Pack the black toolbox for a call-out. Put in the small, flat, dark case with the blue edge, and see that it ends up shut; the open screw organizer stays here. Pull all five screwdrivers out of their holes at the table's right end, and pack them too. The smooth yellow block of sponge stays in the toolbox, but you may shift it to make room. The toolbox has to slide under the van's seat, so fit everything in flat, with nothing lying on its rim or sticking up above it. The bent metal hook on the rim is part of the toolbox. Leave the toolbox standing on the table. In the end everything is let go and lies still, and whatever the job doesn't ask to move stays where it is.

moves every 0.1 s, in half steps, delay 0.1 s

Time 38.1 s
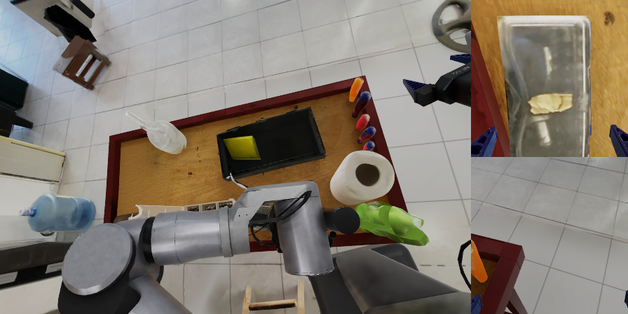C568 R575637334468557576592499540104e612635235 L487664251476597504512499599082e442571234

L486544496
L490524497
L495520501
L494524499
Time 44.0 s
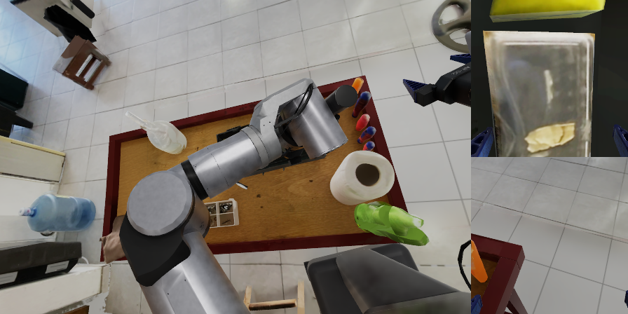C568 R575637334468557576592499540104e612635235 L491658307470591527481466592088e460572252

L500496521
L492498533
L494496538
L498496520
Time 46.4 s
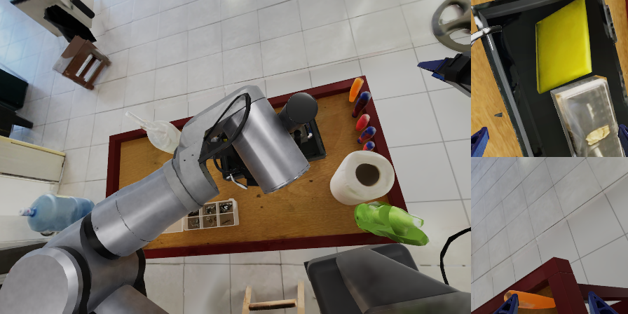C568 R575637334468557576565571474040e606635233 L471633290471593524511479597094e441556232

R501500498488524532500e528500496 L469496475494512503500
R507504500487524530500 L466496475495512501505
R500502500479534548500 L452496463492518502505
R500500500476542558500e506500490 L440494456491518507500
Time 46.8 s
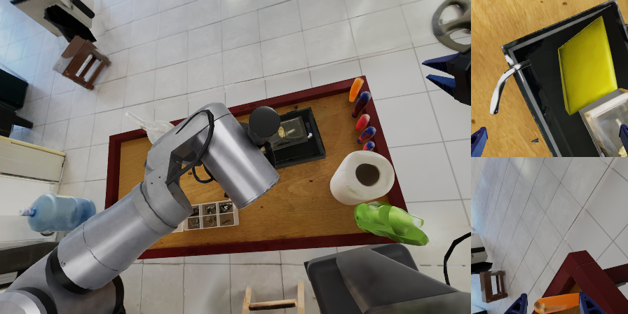C568 R575637334468557576532582452039e606635231 L461632283472593522523485596098e437554222

R502500501486524531500e527500493 L467496474495512504500
R501502498487522530500 L467498474494512503500
R498500499480536546500 L452496463491518504500
R501502498477542556500e507500483 L438496455490518506500
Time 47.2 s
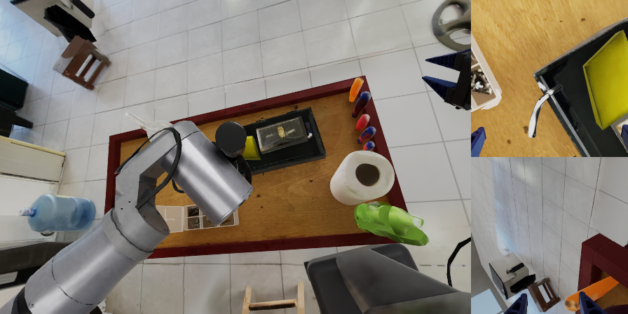C568 R575637334468557576493578438039e607635230 L453631276471594520535491593098e434551213

R500500500488524532500e528500491 L465498473494510503500
R492508502487502511500 L465498473495510501505
R481510505483492506500 L452496463491516504505
R481508509482490508500e541488556 L439496453490516506500
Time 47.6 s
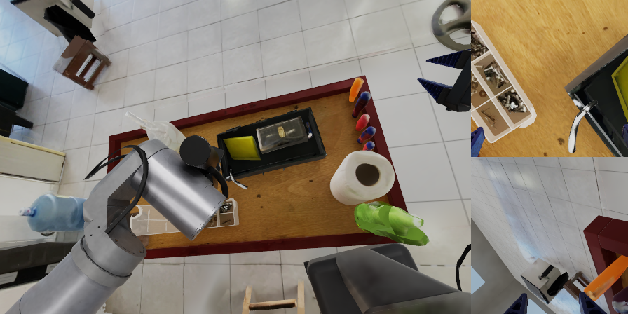C568 R573638334465560571475568431039e611635233 L443631270470594518545497589102e432549204

R478512510475490511500e550482564 L467498474495510501500
R475520511471488511500 L489500491
R471516513471486513500
R474516513469488514500e527470569
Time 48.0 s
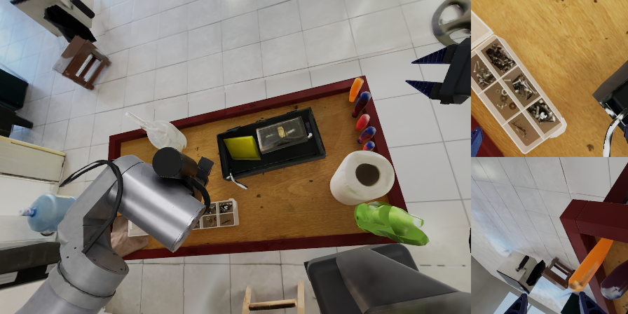C568 R567642336453569555477551417039e617631246 L439630266471594517549500587102e432547198

R474514513469488514500e532466568
R474518513470486512500
R472518512470486512500
R475514511470488512500
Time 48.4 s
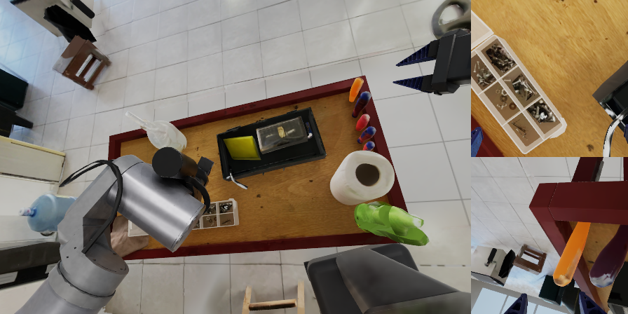C568 R561645338441574534482528406039e620625258 L439630266471594517549500587102e432547198

R486508508482494508500e508474537
R489506507484494507500e511474532
R486512504480492507500
R485510505480492507500
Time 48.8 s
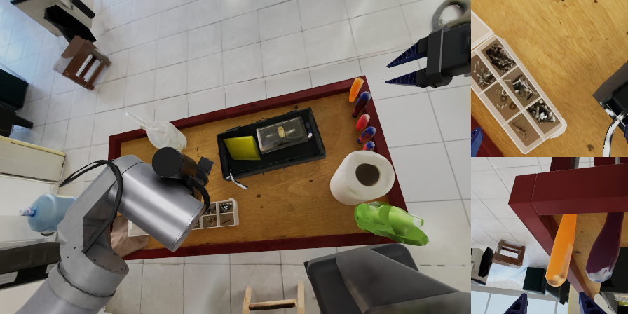C568 R558647339435573519486513402039e619620266 L439630266471594517549500587102e432547198

R491506504488494505500
R494504503491496504500
R492504502491496504500e508480518
R491504504491496504500e508476521
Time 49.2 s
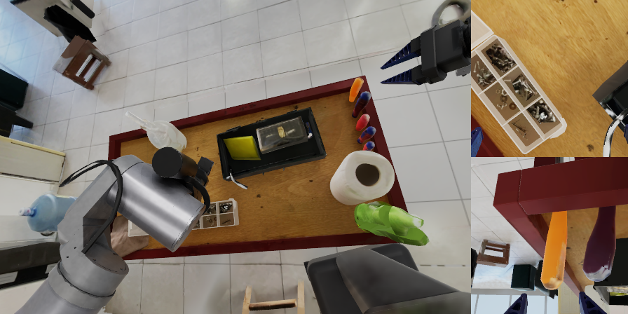C568 R556647339431572511489505401039e618616271 L439630266471594517549500587102e432547198

R493506505489496503500
R491504504488494505500
R494502503491496504500
hold
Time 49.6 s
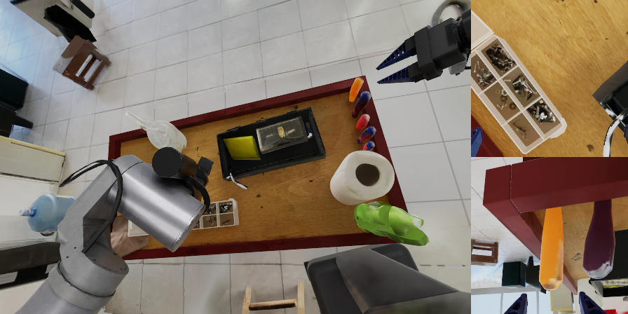C568 R554648340429571504492497400039e618612275 L439630266471594517549500587102e432547198

hold
hold
hold
R478522501
R459544504
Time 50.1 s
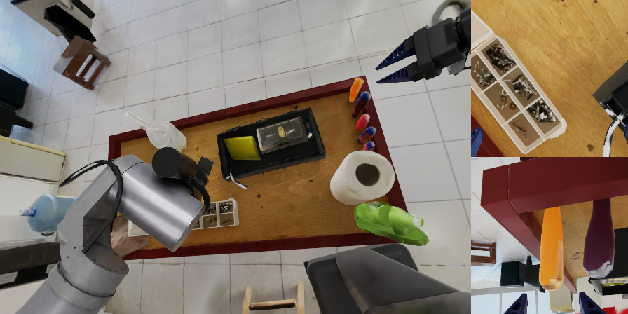C568 R553650341429571504492497400039e616612275 L439630266471594517549500587102e432547198

R447554499
R463536499
R477522500
R483516502
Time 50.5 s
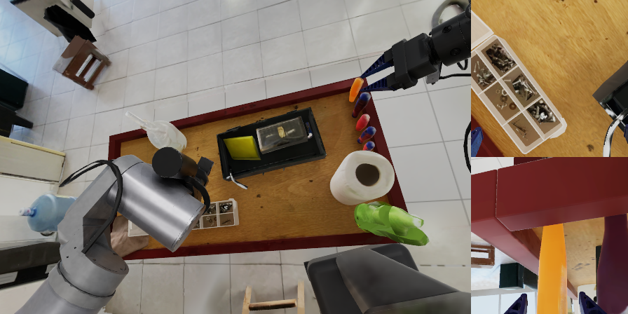C568 R546658341429571503492497400039e612613275 L439630266471594517549500587102e432547198

R481516501
R487510499500500500462
R494504499500500500462
R498502499500500500476
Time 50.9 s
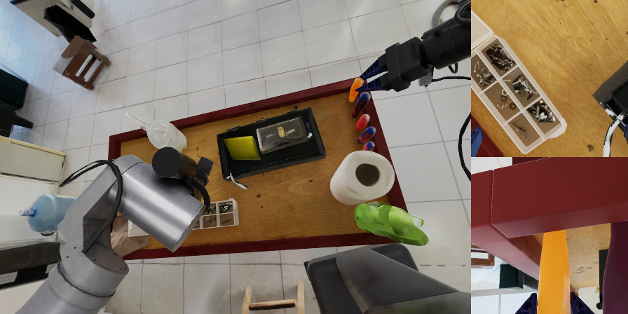C568 R544659341429571503492497400021e610613276 L439630266471594517549500587102e432547198

R498502499500500500480
R498502499500500500480
R498502499500500500480
R498452499
R500404500
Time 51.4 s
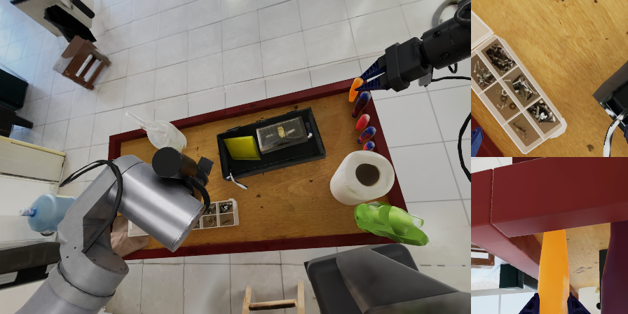C568 R543658341429571503492496400021e610612276 L439630266471594517549500587102e432547198

R500374504
R501374505
R501374505
R501376505
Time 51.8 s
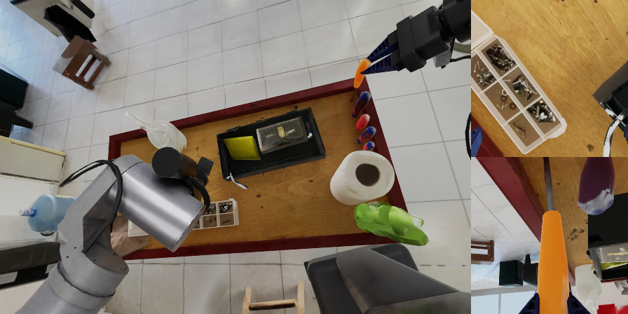C568 R543633340430571502492496400021e612607280 L439630266471594517549500587102e432547198

R501422505
R502472504e514484508
R504498500e515494502
R504502500
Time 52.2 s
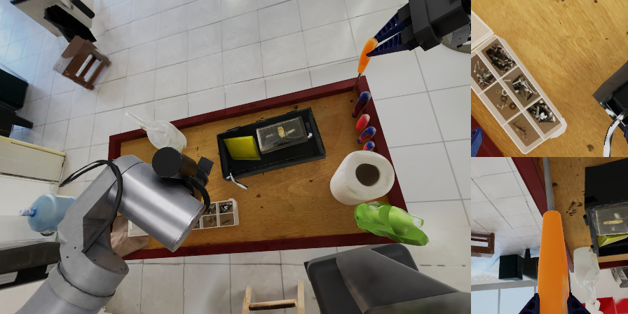C568 R543623341429571503492497400021e613603283 L439630266471594517549500587102e432547198

hold
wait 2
R483488481502494497490
R463478460505488496490
R452474451507484495490
